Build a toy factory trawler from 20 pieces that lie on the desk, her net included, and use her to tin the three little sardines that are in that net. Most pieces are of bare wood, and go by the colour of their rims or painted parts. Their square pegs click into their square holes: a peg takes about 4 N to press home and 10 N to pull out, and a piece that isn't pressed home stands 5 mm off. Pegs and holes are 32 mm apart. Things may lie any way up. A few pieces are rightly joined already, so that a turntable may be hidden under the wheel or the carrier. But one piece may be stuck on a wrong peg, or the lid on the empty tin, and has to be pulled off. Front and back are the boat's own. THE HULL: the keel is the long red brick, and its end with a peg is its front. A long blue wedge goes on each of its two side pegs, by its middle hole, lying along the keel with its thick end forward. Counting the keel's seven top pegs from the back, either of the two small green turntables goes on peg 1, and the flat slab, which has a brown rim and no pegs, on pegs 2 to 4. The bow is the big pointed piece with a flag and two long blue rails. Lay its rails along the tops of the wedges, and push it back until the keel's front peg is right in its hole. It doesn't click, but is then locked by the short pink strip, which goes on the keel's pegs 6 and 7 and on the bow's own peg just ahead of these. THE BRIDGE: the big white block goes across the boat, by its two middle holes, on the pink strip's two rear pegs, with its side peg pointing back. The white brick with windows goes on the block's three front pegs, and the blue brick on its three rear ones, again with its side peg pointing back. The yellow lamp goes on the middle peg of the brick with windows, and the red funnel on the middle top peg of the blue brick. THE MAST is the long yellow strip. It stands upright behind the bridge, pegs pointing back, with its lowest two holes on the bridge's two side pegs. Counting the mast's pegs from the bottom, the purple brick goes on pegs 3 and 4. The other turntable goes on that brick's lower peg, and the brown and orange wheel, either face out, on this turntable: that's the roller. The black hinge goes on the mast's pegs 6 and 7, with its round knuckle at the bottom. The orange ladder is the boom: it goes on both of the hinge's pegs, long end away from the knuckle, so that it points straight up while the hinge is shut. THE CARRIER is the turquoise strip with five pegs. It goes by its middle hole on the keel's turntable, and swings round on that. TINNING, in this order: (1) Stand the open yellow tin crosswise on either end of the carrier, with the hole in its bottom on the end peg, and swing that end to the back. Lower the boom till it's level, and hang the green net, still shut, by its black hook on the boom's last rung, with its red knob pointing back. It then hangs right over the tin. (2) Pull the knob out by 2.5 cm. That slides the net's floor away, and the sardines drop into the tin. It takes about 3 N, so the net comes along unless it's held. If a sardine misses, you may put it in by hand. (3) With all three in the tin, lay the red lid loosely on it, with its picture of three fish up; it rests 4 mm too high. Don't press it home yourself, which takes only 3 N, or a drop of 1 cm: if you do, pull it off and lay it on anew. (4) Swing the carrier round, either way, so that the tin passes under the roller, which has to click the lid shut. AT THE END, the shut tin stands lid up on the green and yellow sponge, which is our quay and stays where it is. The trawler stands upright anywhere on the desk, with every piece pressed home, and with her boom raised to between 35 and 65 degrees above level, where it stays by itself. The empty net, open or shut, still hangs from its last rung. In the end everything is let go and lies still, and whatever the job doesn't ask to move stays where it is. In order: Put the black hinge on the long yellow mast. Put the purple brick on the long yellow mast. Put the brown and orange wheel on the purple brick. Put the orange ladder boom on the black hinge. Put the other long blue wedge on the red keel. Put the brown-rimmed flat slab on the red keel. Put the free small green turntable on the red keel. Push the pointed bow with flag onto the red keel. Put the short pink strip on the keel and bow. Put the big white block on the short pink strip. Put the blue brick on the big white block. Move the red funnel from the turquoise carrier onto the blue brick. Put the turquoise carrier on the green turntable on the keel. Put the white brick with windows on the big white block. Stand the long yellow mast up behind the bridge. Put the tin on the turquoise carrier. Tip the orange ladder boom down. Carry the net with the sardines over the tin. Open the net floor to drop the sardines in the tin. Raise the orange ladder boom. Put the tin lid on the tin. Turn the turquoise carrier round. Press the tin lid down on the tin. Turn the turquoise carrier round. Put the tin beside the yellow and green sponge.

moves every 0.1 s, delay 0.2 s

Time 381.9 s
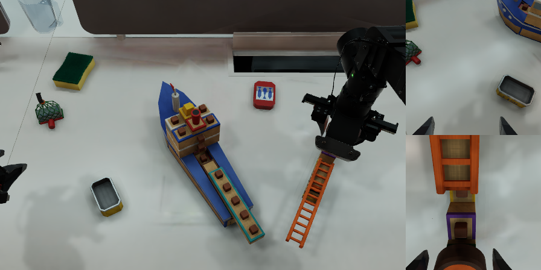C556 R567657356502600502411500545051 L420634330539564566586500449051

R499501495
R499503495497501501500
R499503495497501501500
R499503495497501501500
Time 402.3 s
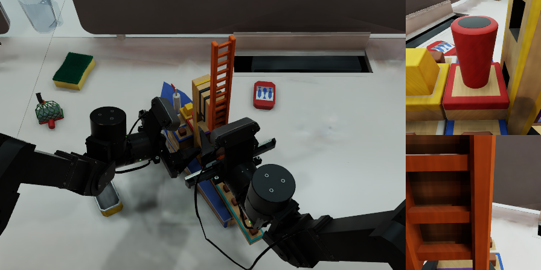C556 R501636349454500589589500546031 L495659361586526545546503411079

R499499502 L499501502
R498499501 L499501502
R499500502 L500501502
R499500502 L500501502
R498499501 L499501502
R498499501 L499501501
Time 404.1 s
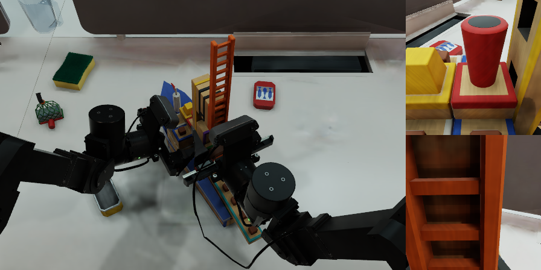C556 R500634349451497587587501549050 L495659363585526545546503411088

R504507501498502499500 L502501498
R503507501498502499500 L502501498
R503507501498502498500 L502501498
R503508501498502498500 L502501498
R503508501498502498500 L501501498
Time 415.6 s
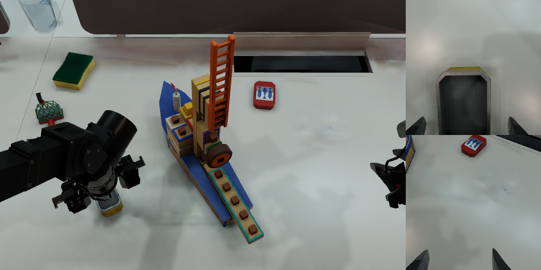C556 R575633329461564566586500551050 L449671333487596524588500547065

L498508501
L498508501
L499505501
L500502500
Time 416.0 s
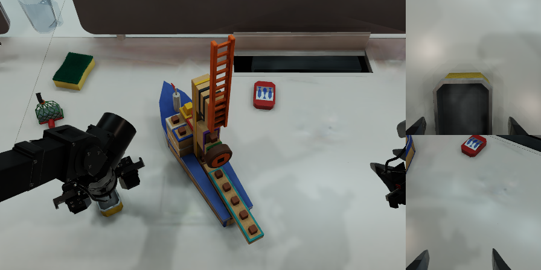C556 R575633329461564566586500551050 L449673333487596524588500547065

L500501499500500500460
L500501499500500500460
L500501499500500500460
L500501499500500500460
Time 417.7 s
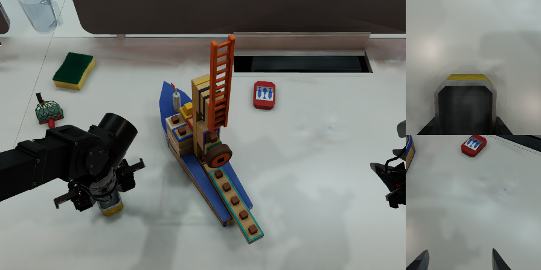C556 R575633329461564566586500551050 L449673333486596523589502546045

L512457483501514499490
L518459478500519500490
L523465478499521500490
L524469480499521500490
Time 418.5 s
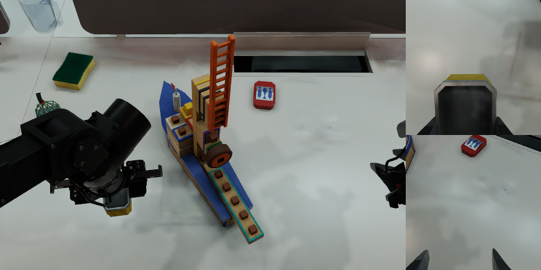C556 R575633329461564566586500551050 L462649323496596527600501509045

L531485487500521500490
L531487487499522500490
L532489488499522499490
L532490488499522499490
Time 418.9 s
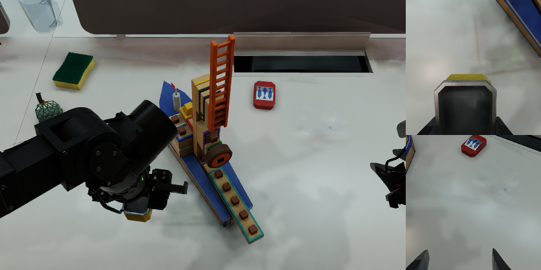C556 R575633329461564566586500551050 L473643318503596527598502482045

L534492489500522499490
L534493490500522500490
L535494491500522500490
L536495491499522499490
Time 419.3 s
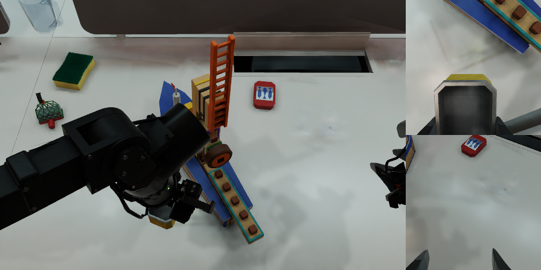C556 R575633329461564566586500551050 L488640314511596524588502453045

L537498492499522499490
L537500493500522499490
L538503494500522499490
L539505495500522499490
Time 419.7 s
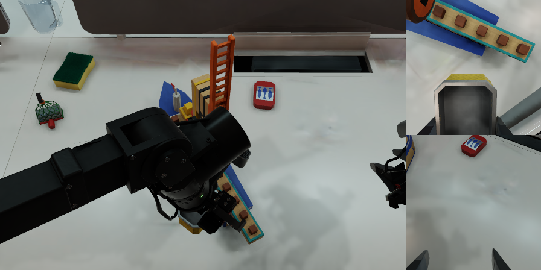C556 R575633329461564566586500551050 L501640311517597520573502431045

L526503497500515499490
L525506499500513498490
L527509502500513498490
L528511501500513498490
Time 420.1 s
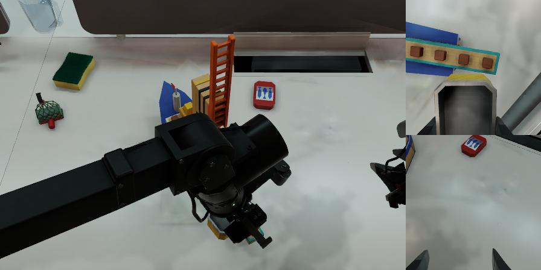C556 R575633329461564566586500551050 L512643310520597516557502418045

L522511500500510497490
L518509501500507496490
L515509501500506496490
L513508500500505497490
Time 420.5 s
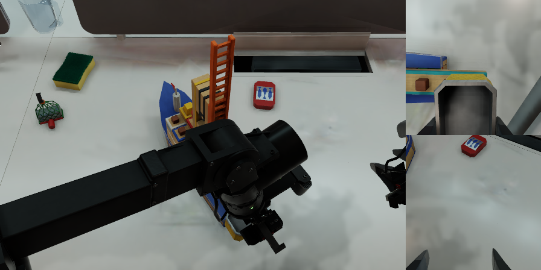C556 R575633329461564566586500551050 L519648310521597513547502412045

L509503499500503497490
L506503499499502497490
L504503499
L504505499
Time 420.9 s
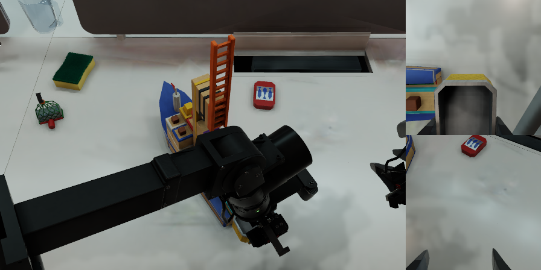C556 R575633329461564566586500551050 L522652311523597512543501410045

L503504500
L501501501500499499490
L498498502
L498497502
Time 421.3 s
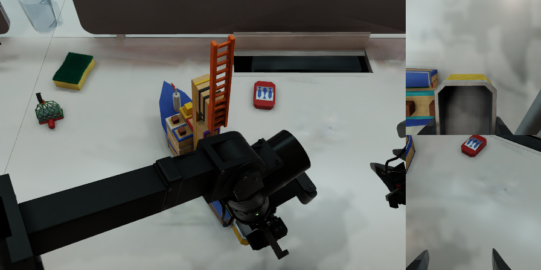C556 R575633329461564566586500551050 L522655310523597512543501410045

L499497502
L500496501
L501496501
L501495501
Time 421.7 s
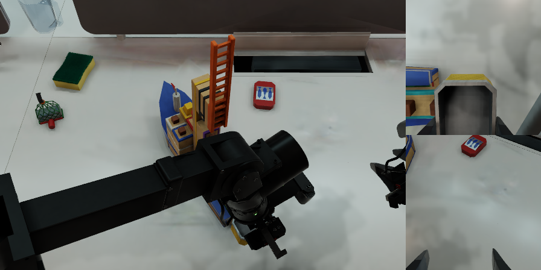C556 R575633329461564566586500551050 L522655311523597511543500410045

L501495501
L501495501
L500495501
L500495501
L501495501
L501495501
L501495501
L501495501
L501495501
L501495501
L501495501
L501496501
L500496500
L501497500
L501498500
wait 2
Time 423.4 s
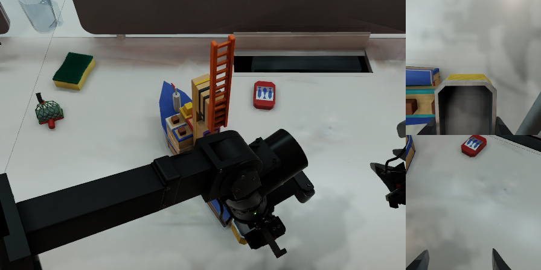C556 R575633329461564566586500551050 L522654311523597512544501410045

L501497499501499500490
L501495498501498501490
L501495498
L501498498
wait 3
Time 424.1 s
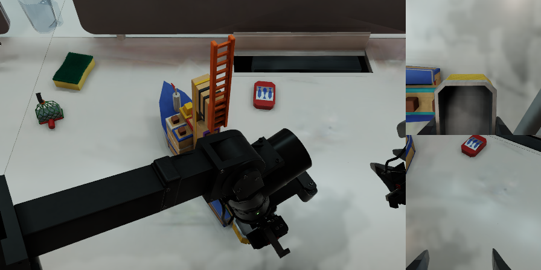C556 R575633329461564566586500551050 L522653311523596513545501411045

hold
L499502499
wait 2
L499503500
L499504499
L500505500
L501504500
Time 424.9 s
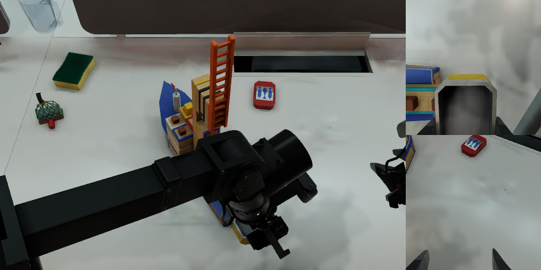C556 R575633329461564566586500551050 L522654310522597513545502411045

L501504501
L501505501
L501505501
L501505501
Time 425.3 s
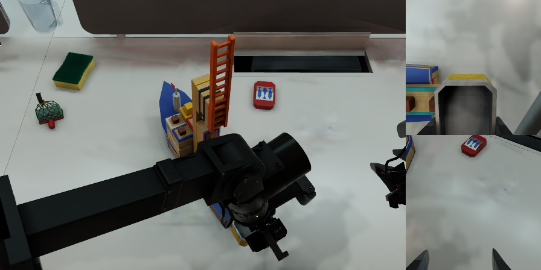C556 R575633329461564566586500551050 L522655310522597513545502411045

L501506501
L501507501
L501506500
L501504500
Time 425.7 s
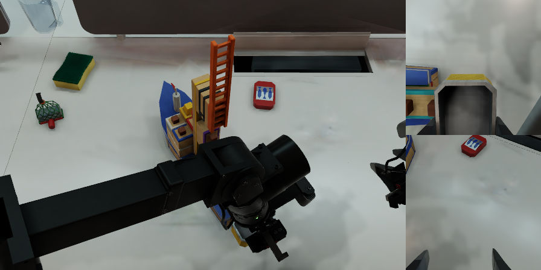C556 R575633329461564566586500551050 L522656310522597513545502411045

L501502500
hold
hold
hold
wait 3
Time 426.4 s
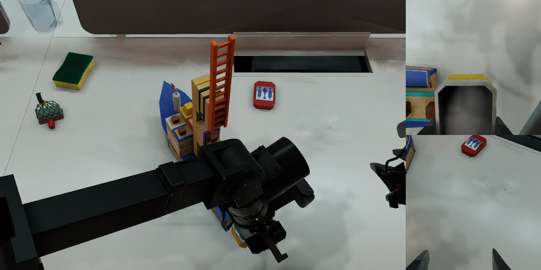C556 R575633329461564566586500551050 L522657310522597513545502411045

hold
hold
L500500500500501499519
L500500500500500499519
L500499500500500500517
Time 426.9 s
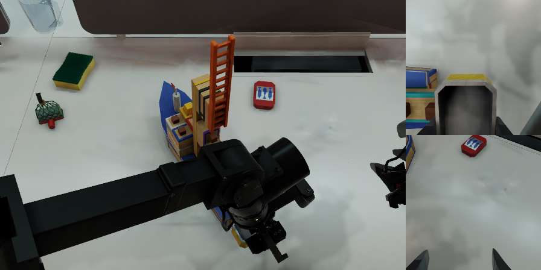C556 R575633329461564566586500551050 L522658310522597513545502411046

L500497500
L499497500
L499498500
L499498500
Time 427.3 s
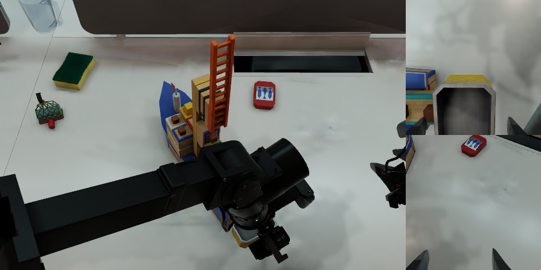C556 R575633329461564566586500551050 L522658310523597513545502411063

L499498500
L499498500
L499498500
hold
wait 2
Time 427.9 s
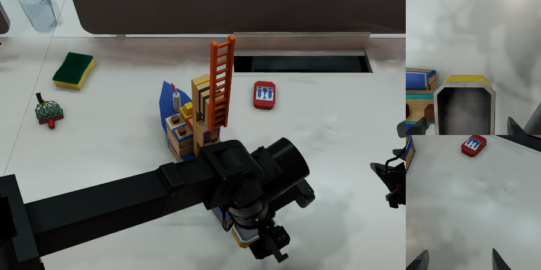C556 R575633329461564566586500551050 L522658310522597513545502411063

hold
hold
L498493499
L497486498
L493472498
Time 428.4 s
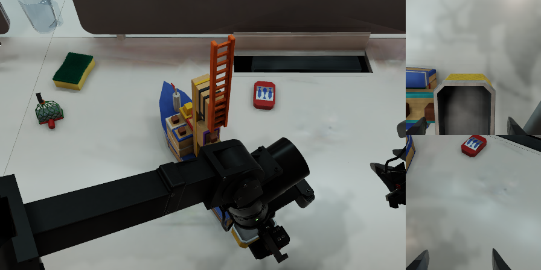C556 R575633329461564566586500551050 L522657310522597513545502411063

L490460498501500498500
L483450503503500494460
L478447508505500490460
L476446513506500487474
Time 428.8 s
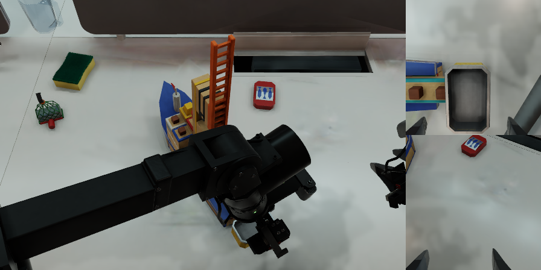C556 R575633329461564566586500551050 L520647309524596514545502411057

L476449514507501486493
L478450515507502485500
L478449517508502484500
L479449519508502483500
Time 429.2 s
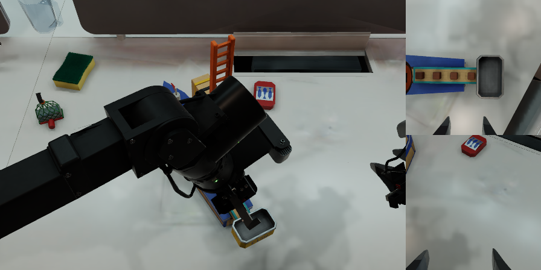C556 R575633329461564566586500551050 L511626315538590522546502411025

L479449519509502483500
L481448521509502482500
L482446522510503481500
L486449524510503481500
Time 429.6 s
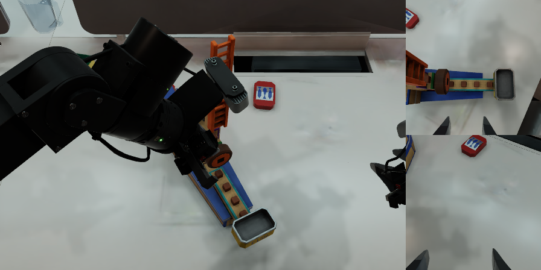C556 R575633329461564566586500551050 L501607322555578530547502412025

L489452524510503481500
L497460524510503483500
L502466523510504485500
L507480515507503490500
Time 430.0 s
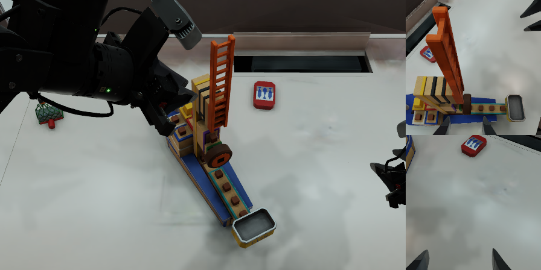C556 R575633329461564566586500551050 L495590332570560538547501412025

L509493509504502495500
L510499505502502497500
L509501505
L505501502500501499500
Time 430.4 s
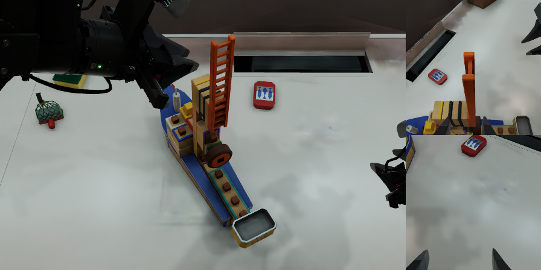C556 R575633329461564566586500551050 L496584337576550540545503411025

L503501499
L502500498
hold
L501497500
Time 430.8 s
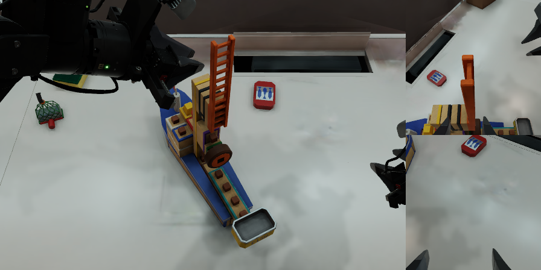C556 R575633329461564566586500551050 L497585337577551540545502411025

L501497500
L501497500
L501497500
L501497500
L501497500
L501497500
L501498500
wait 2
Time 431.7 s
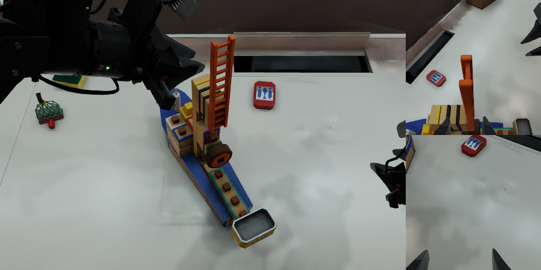C556 R575633329461564566586500551050 L498585337577550540545503411025

hold
L504502502
L508505504
L514509506
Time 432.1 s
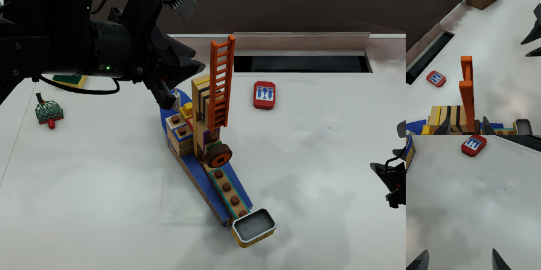C556 R575633329461564566586500551050 L498585337577549540544503410025

L517513509
L515513511
L512511511
L509508509
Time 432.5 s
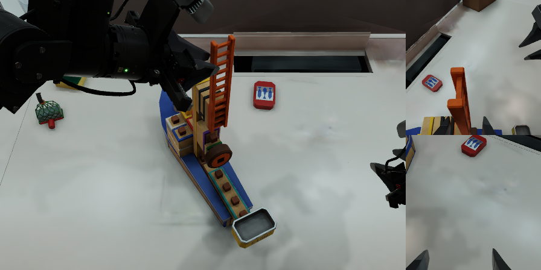C556 R575633329461564566586500551050 L504588339578549538543502410025

L506506507
L503504505500498501489
L501502504500498501489
L500501503500498501494
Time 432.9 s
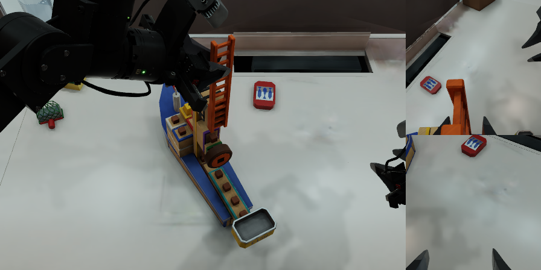C556 R575633329461564566586500551050 L506590340578549539544502410020

L500501503
L500501502
L499501502
L501502499502499502500
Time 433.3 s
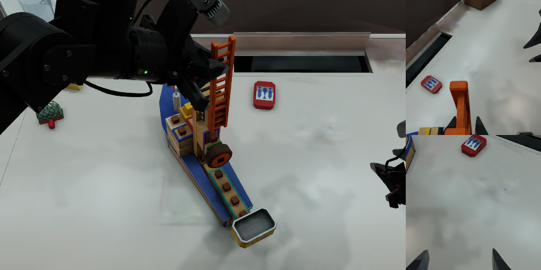C556 R575633329461564566586500551050 L507590341577550539544502410014

L502502497505499503500
L504503493508500505500
L504503491510500505500
L505504490511499506500
L505504491512499506500
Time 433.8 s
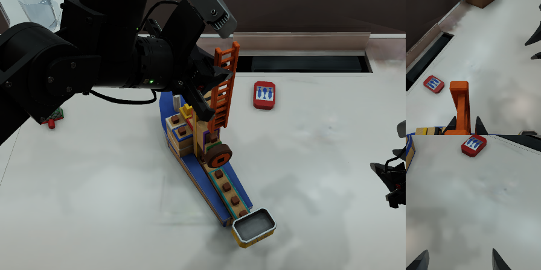C556 R575633329461564566586500551050 L508592338576550542544510411014

L505504492512499506500
L504504492512499506500
L504505492512499506500
L504505492512499506500
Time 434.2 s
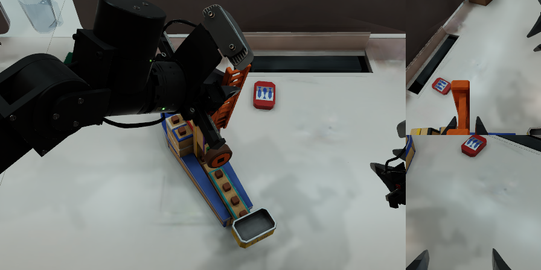C556 R575633329461564566586500551050 L511594333572549549542525413014

L504505493512499506500
L504505493512499506500
L504506493512499506500
L504506493512498506500
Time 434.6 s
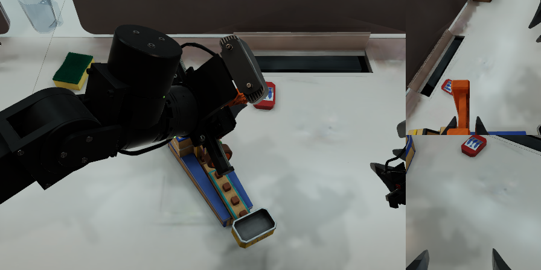C556 R575633329461564566586500551050 L512596329569547554540538416014

L504507494512498506500
L503507494512499506500
L503507494512499505500
L503507495512499505500
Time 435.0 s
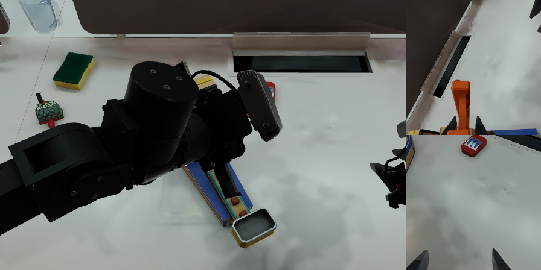C556 R575633329461564566586500551050 L515600325566544561536553423014

L503508495512499506500
L503508495512498506500
L502509495512498506500
L502508496512499505500
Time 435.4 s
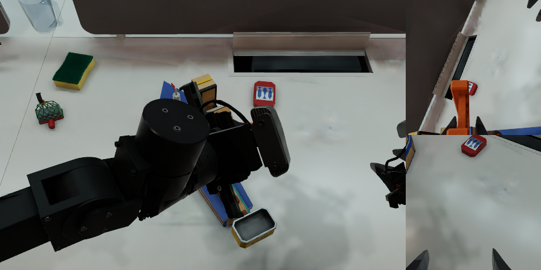C556 R575633329461564566586500551051 L516604322564540566532564430014

L502508497512499505500
L502509497512498506500
L502510497512498506500
L502511497512499506500
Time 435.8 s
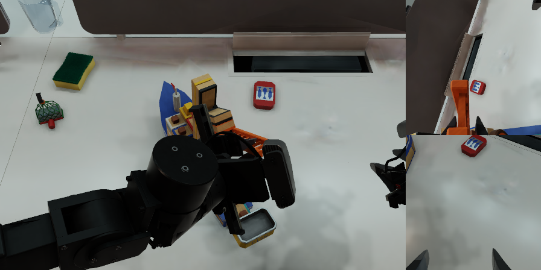C556 R575633329461564566586500551051 L517608319561534572527576441014

L502512498512499506500
L501512498512498506500
L501512499512498506500
L501512499511498506500
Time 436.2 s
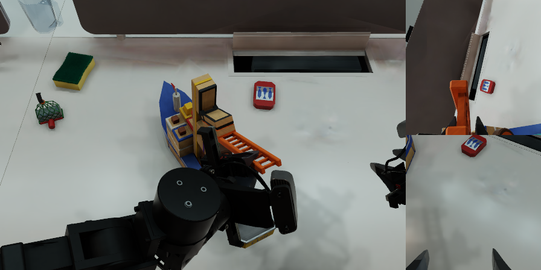C556 R575633329461564566586500551051 L518612317560528575522585451014

L501512500511498506500
L501513500512498506500
L500514500512499506500
L500513500512499506500
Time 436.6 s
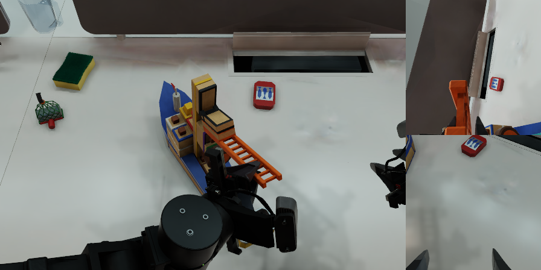C556 R575633329461564566586500551051 L519617316558521579516592463014

L500512501511498506500
L500512501511498506500
L499513501511498506500
L499513502512499506500
